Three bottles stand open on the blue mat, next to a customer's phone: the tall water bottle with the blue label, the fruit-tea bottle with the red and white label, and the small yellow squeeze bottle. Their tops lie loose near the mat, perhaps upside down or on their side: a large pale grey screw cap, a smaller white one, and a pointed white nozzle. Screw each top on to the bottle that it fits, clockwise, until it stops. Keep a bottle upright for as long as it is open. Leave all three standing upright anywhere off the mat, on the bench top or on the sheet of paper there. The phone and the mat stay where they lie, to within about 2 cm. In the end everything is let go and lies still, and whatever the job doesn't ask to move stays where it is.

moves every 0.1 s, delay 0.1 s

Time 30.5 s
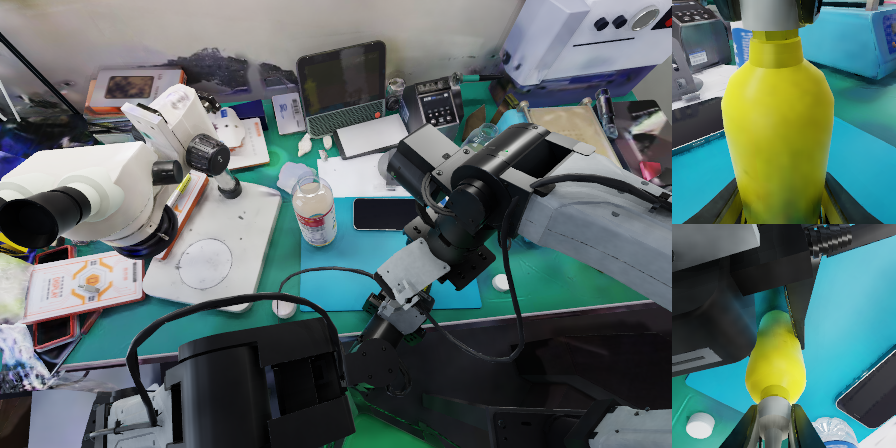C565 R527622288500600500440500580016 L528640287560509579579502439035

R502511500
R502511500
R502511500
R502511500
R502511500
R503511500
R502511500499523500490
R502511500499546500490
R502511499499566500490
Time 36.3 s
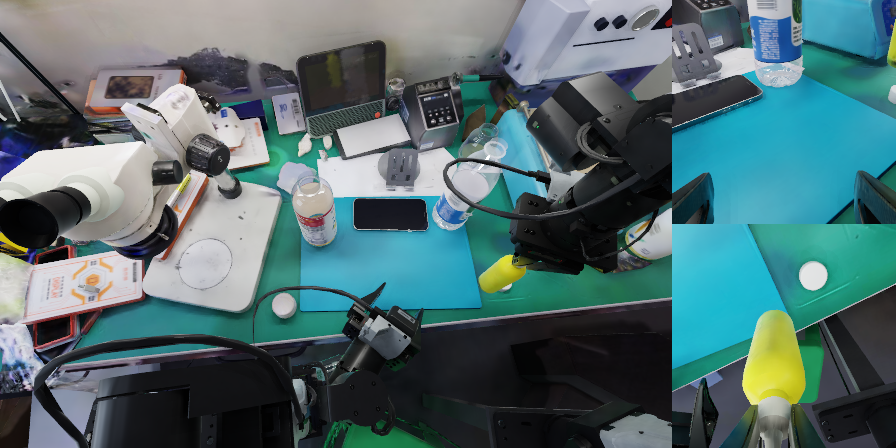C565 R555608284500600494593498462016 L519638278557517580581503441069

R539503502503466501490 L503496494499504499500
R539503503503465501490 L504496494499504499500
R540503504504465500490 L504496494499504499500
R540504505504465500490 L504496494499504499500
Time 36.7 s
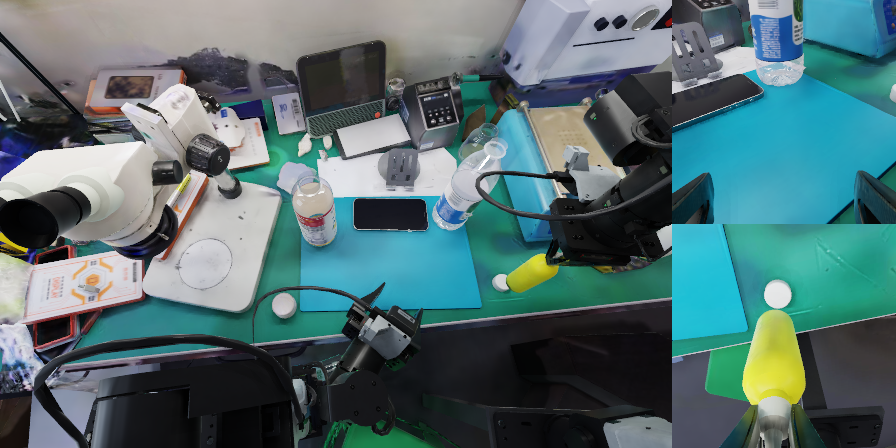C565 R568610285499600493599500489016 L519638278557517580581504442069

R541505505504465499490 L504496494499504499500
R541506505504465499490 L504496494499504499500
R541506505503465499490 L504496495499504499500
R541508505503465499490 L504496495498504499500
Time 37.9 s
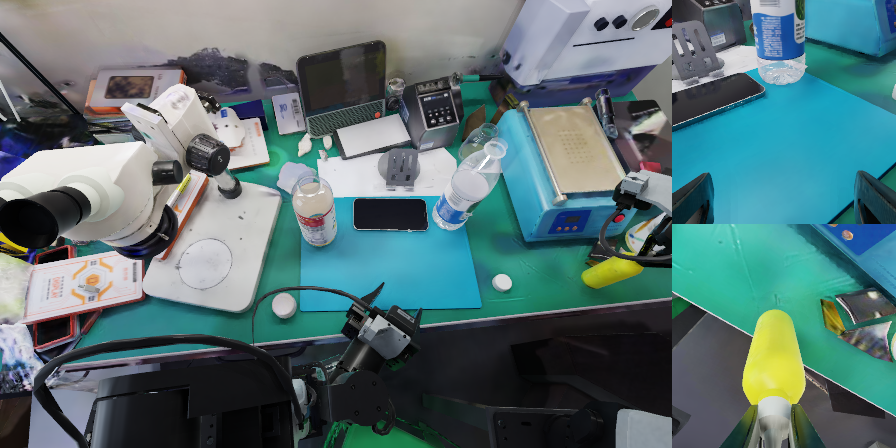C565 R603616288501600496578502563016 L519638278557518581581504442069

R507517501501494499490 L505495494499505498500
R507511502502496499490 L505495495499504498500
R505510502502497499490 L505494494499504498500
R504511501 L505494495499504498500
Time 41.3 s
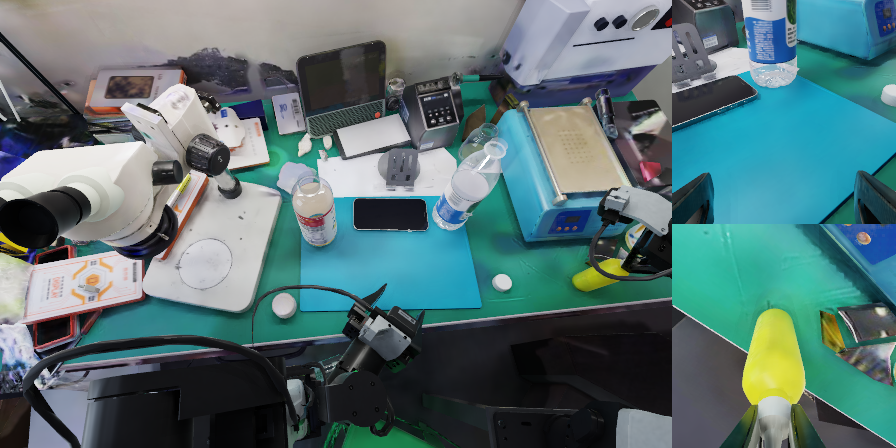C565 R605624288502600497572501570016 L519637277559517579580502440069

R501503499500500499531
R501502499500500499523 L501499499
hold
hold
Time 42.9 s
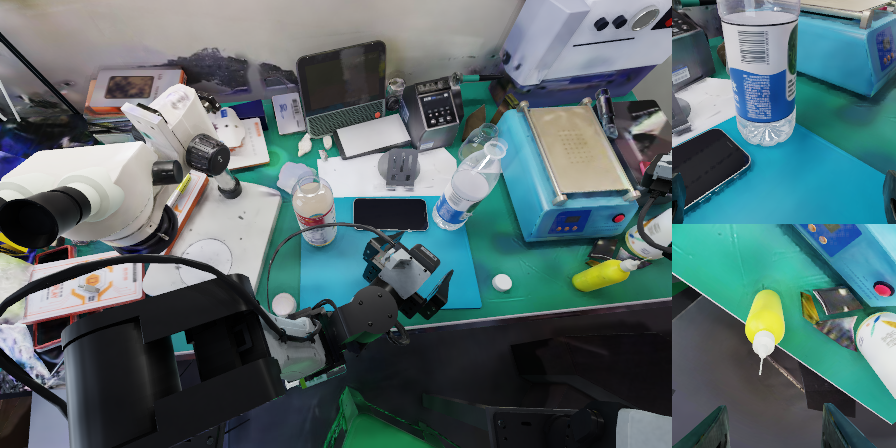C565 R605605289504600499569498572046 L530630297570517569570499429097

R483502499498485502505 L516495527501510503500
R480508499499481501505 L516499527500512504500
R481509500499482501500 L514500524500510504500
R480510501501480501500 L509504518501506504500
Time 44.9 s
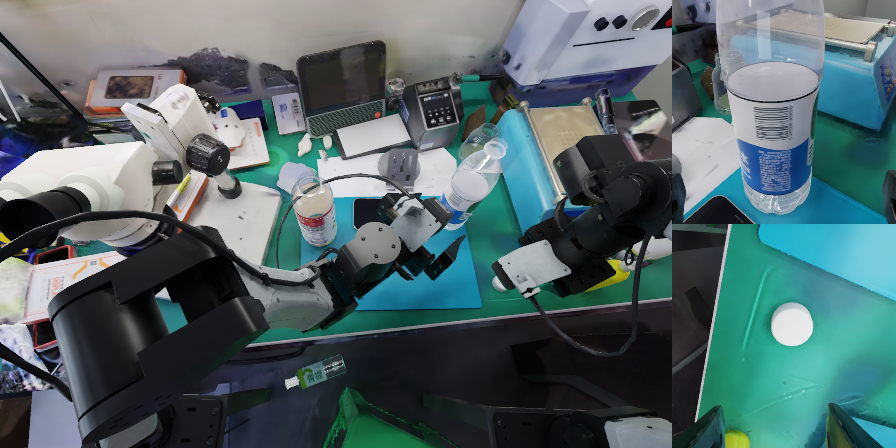C565 R572632287502600498461503592050 L536625309578517560561499421097

R489508503502492503500 L503504503
R490508501501493503500 L502504503
R490508500501494503500 L502504503
R490509499500494502500 L502504503
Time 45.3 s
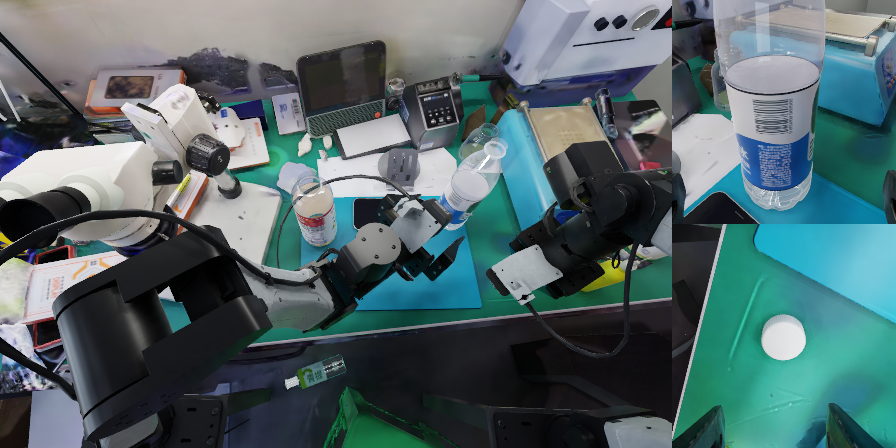C565 R570635288502600500453501588050 L536626309578518560561500421097

R490509499500494502500 L502504503
R491508500500495502500 L502504503
R492506500499496502500 L502503503
R493504499499498502500 L502502502
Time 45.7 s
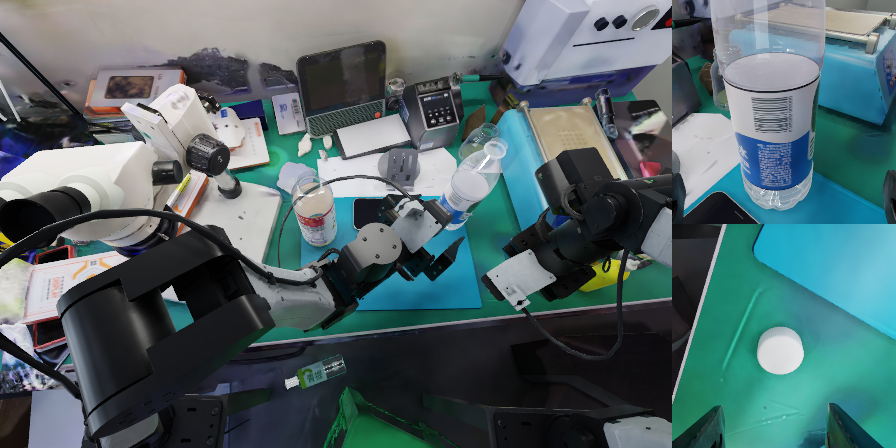C565 R569637288501600501449500586050 L536627309578518560561500421097

R494503499498498502500
R494502498498498502500
R494502498498498502500
R494502498498499502500
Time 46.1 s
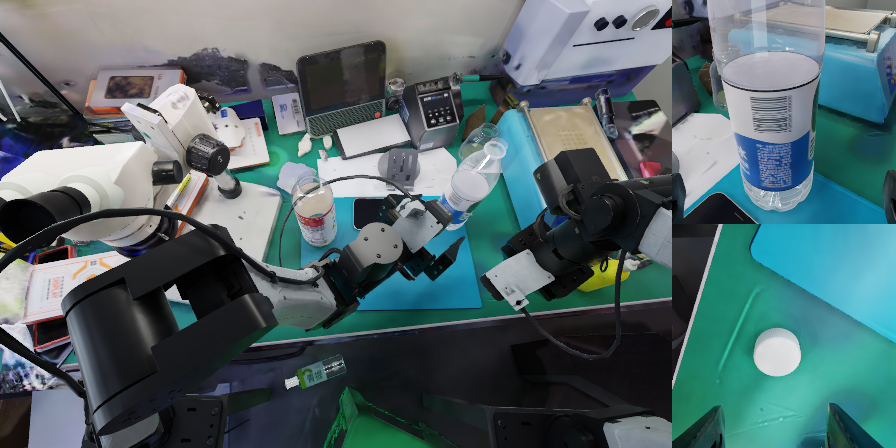C565 R569638289501600502448499585050 L536627310578518560561501421097

R494502498
R494502498
R494502498
R494502498
R495501498
R497500499
R498499499
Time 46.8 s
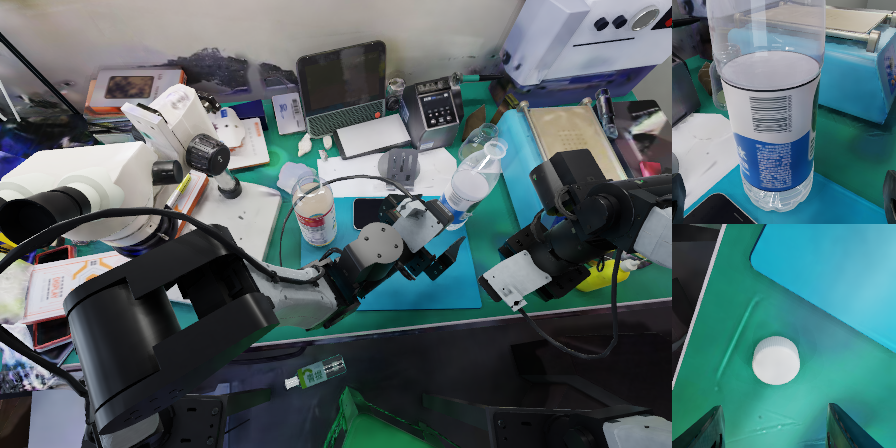C565 R568639288500600501447500585050 L536627310578518560561501421097

hold
hold
R499510499 L507500510
R498522499 L514500521499501500500
R498521498 L512501519
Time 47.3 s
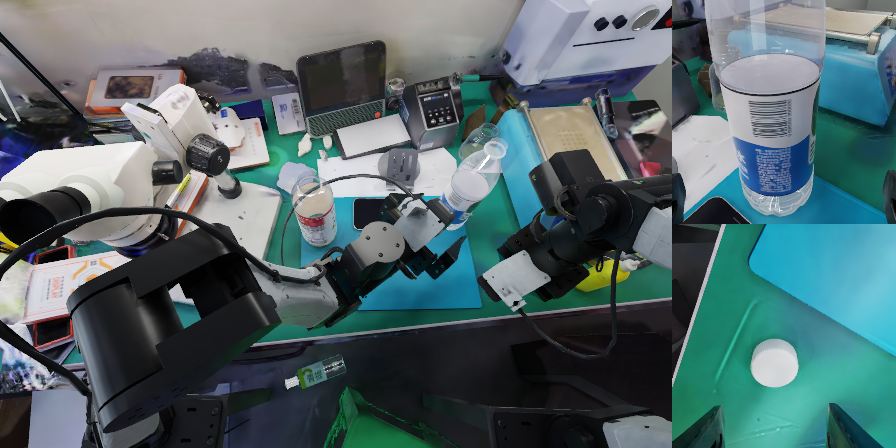C565 R567639288500600501447499585050 L537627310578518560561501421097

R499518500 L511505518
R499512505 L511510515498500503500
R499512505 L515512514498501503500
R499511503 L511511511498501503500
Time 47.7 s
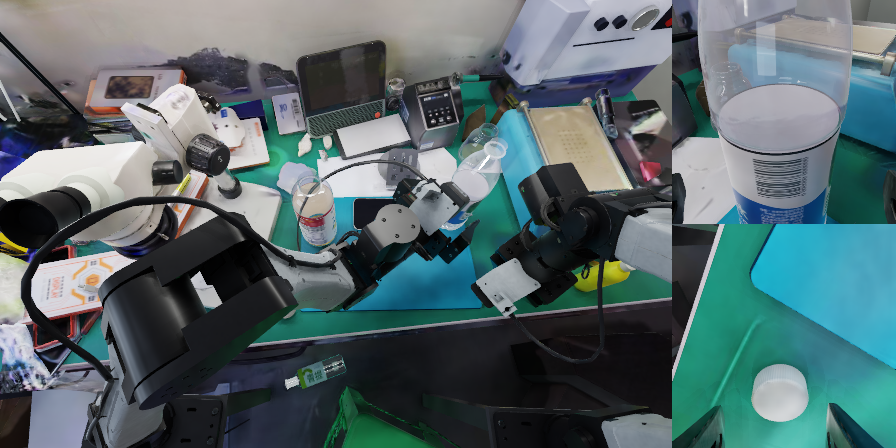C565 R567645287500600499447501584050 L544626317578515560561500421097

R500509502 L507510509498500503500
R500507502 L505508509
R500506501 L505507509
R500505500 L504507509
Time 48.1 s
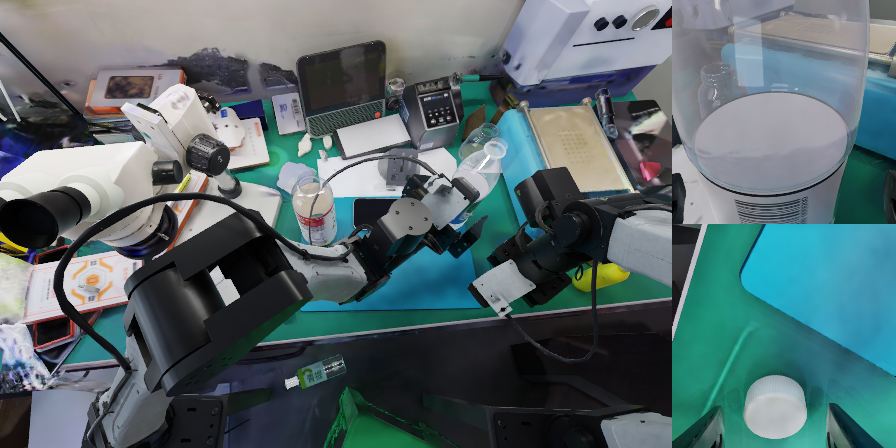C565 R567648288500600500447500584050 L547627319578516560561501420097

R500505500 L502508508
R500504499 L502508508
R500503499 L502508509
R500502499 L501507508
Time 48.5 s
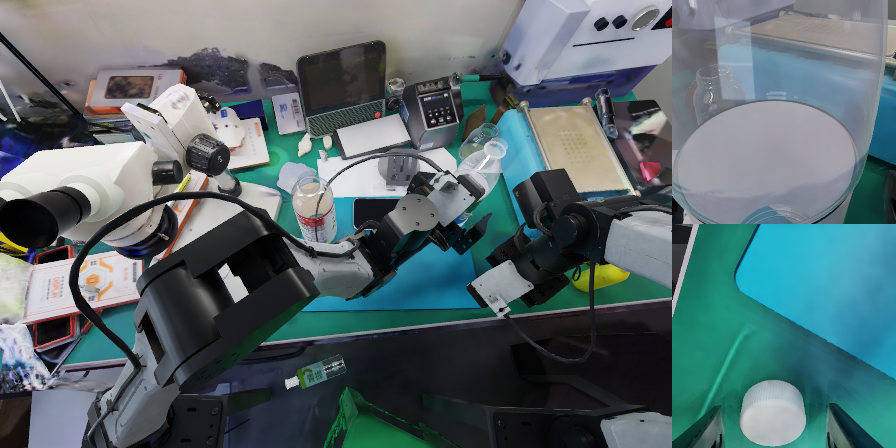C565 R567649288500600500447500584050 L550627321578516560561501420097

L499506506
L497506505
L497505504
L497505504
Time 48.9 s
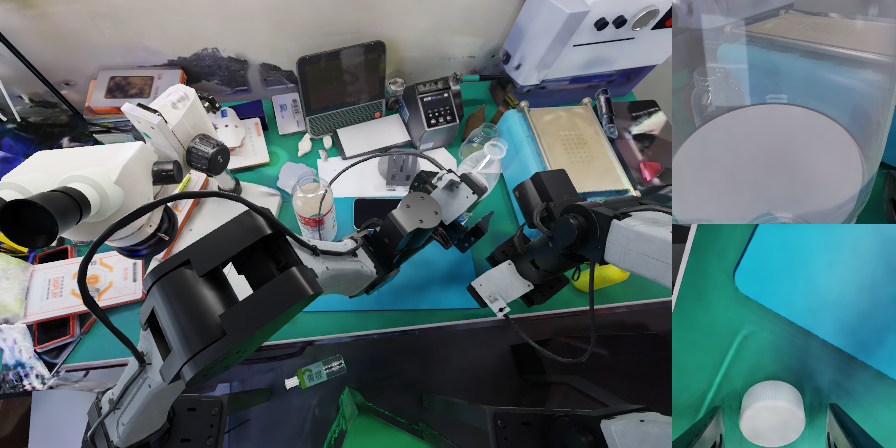C565 R567649288500600500447499585050 L551628321578517560561501420097

L497505504
L497504504
L497505504
L497504504
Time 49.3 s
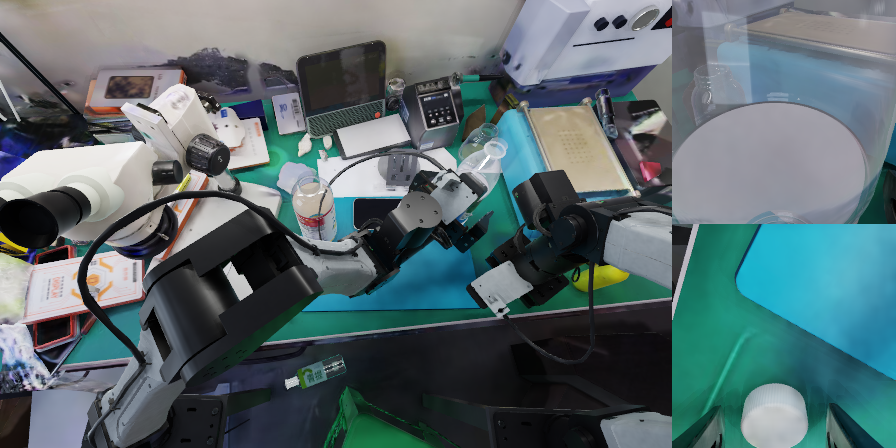C565 R567649288500600500447500585050 L551628322578517560561501421097

L498504503
L498503502
L498503502
L498503502
L498503502
L498503502
L498502502
L499502501
hold
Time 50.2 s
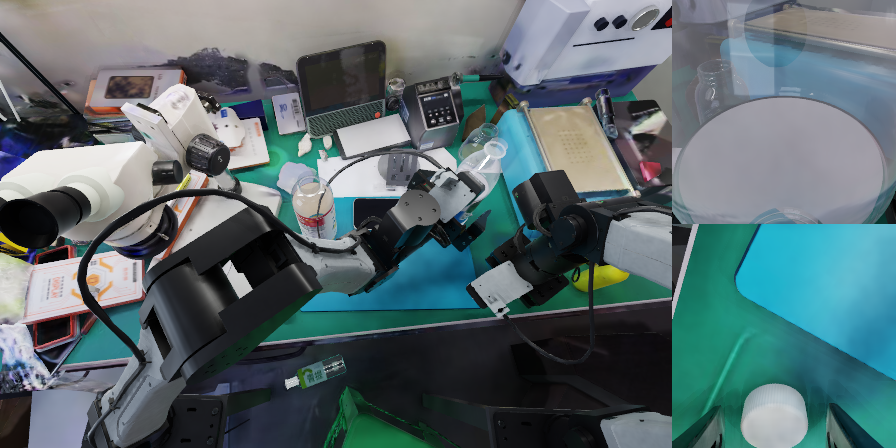C565 R567649288500600500447500585050 L550629322578518560561501421097

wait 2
R500500500500500500493 L500500500500501500493
R500500500500500500493 L500500500500501500493
R500500500500500500486 L500500500500500500486
R500500500500500500486 L500500500500500500486
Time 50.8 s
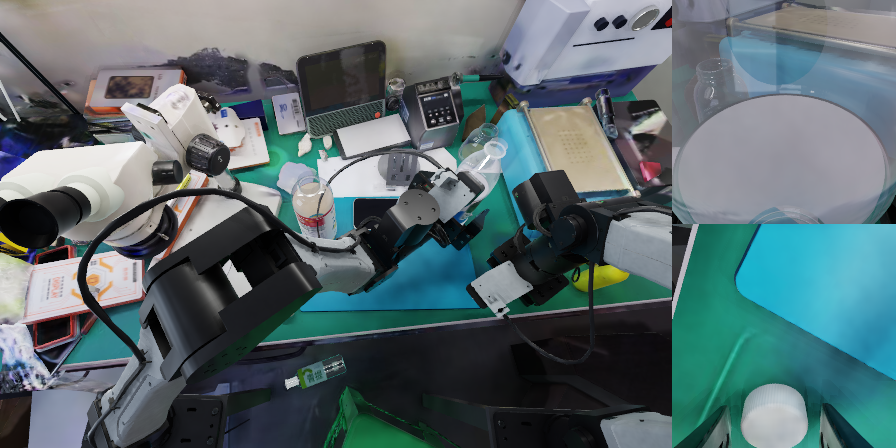C565 R567649288500600500447500585042 L550629322578518560561501420089

R500500500500500500486 L500500500500500500486
R500500500500500500486 L500500500500500500486
R500500500500500500486 L500500500500500500486
R500500500500500500486 L500500500500500500486
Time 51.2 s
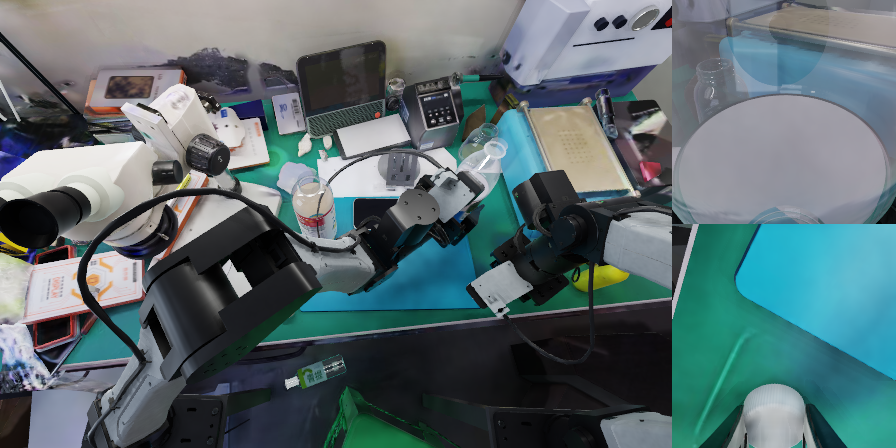C565 R567649288500600500447500585028 L550629322578518559560501420067

R500500500500500500493 L499500500500500500486
R500500500500500500493 L499500501500499500486
R500500500500500500493 L499500501500499500493
L499500501500499500493
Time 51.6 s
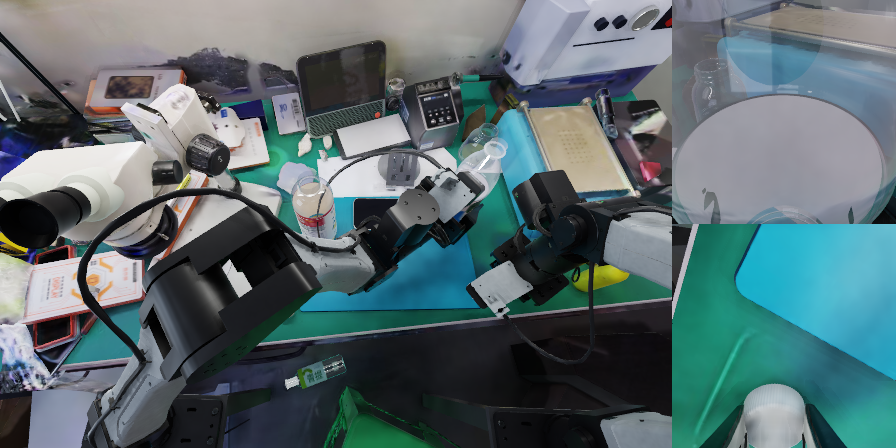C565 R567649288500600500447500585028 L550629322579518559560501420063

R501486500 L499489501500499500493
R502472501 L500478501
R508455502500504500490 L501467501
R515441506502507500490 L501457500
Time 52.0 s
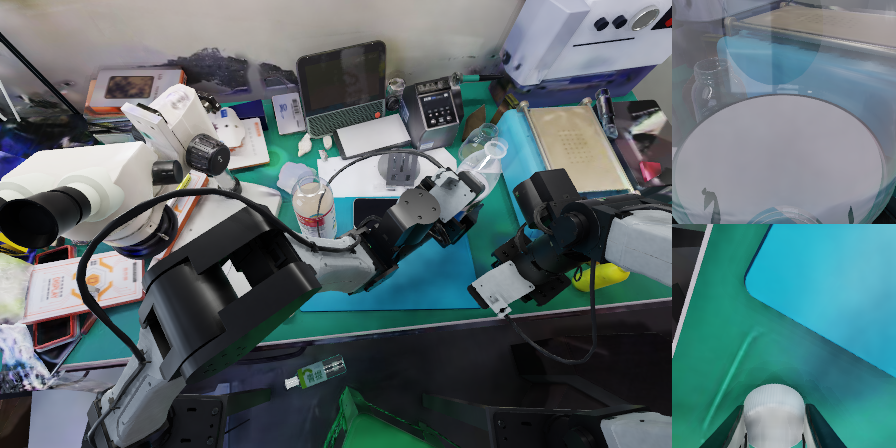C565 R567647287500600499447501585028 L551629322578520559560501420063

R521440504501511500490 L507453498502503499490
R524447498499513500490 L513450496505505497490
R522457493497513500490 L518446496507506494490
R520458492498513500490 L524446494509509493490
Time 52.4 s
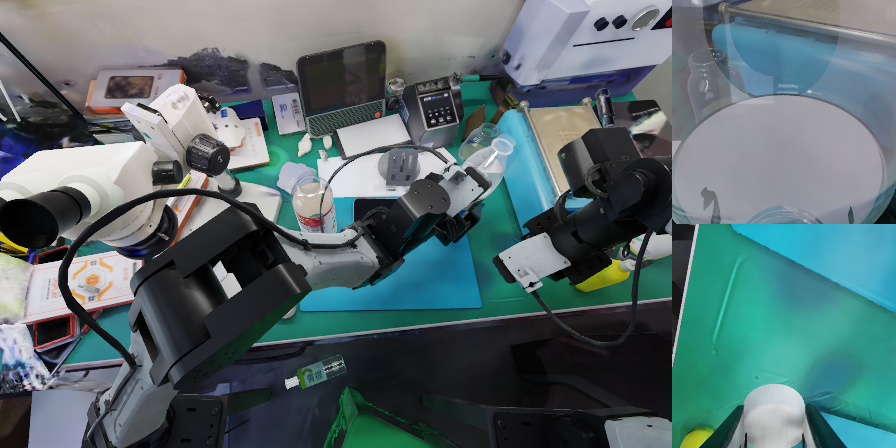C565 R572632292499600503455497589028 L551629322577527558559502420063

R519454494501513501490 L530446492510511491490
R518454496503513501490 L533446491511512489490
R516452497505512501490 L537446492512513487490
R514451497506512501490 L539446491513513487490
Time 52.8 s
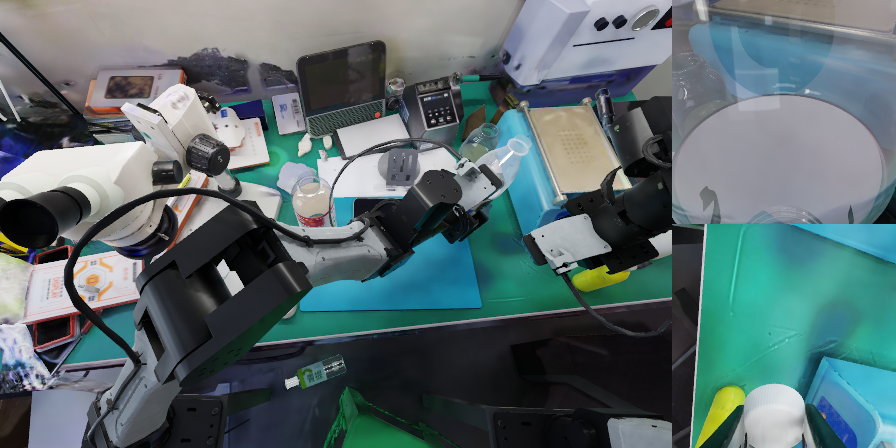C565 R578621292499600503467497594028 L554629322579531553554505416063

R512454498507511501490 L538447489513513487490
R511452499509510502490 L537450487513513486490
R509451498510510502490 L537453486513514486490
R508452499511509502490 L535454487512513486490
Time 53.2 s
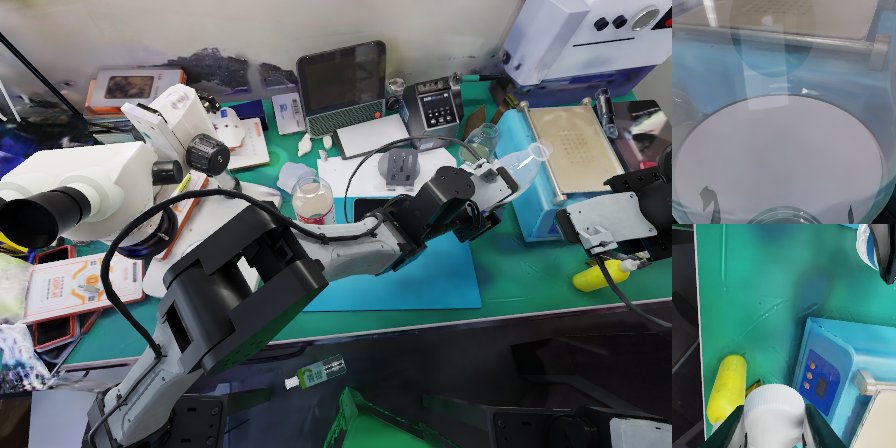C565 R582609294499599510477490597028 L561629322583530546546508412063

R506450499512509502490 L528461488511510487490
R505449500513508502490 L521468488509508487490
R503452500513508502490 L517473489508506488490
R500453505513507502490 L515476489507505488490
